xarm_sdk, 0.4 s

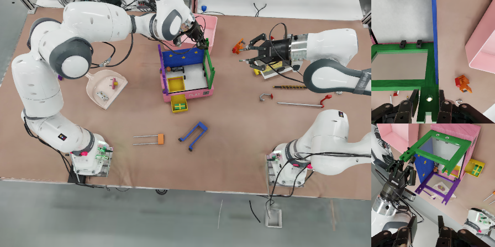R 321 -196 426, 21 83 -51, -82 -14 -56, 32. L 514 -58 256, 8 -54 -84, 98 19 -2, 30. Camera -207 10 1090, 32 1 -95, 5 -100 1
right.set_servo_cartesian([320.8, -196.0, 425.6, -132.5, 40.6, -44.8])
right.set_gripper_position(327)
left.set_servo_cartesian([514.1, -58.0, 256.1, -178.4, 32.9, 101.8])
left.set_gripper_position(306)

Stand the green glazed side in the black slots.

right.set_servo_cartesian([320.8, -196.0, 425.5, -132.6, 40.7, -44.9])
right.set_gripper_position(322)
left.set_servo_cartesian([513.9, -59.1, 253.0, -178.9, 32.7, 101.4])
left.set_gripper_position(3)
